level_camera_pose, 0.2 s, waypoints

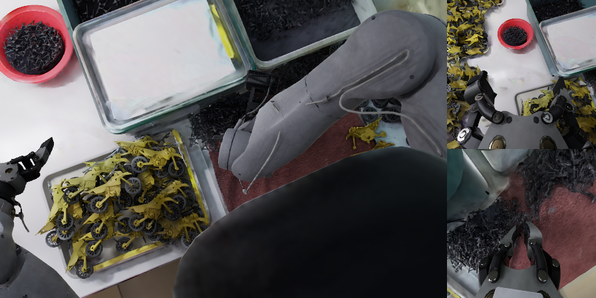R 100 914 221, 22 84 51, 97 -11 -23, 13. L -394 732 124, -10 56 82, 99 1 11, 121. Camera 944, 0 99 15, 100 0 0
R525729305522584551597489477013 L401683281490556582599501511121

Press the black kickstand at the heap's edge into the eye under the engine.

R525729305522584551597489477012
